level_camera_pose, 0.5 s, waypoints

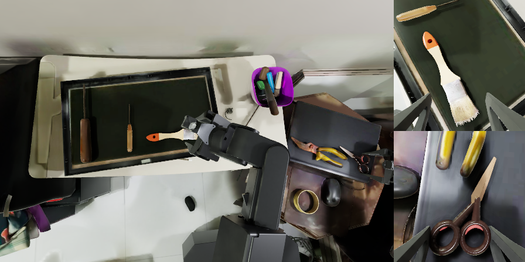R 679 692 26, -48 86 18, 17 -11 98, 70. L 46 542 103, -53 79 31, 38 -11 92, 67. Camera 768, 9 98 19, 100 -10 0
R670673256452586518517489598070 L511635276447579531538489592067

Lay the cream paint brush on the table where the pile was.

R670672257453586518517489598086 L508645277449581529537490593067
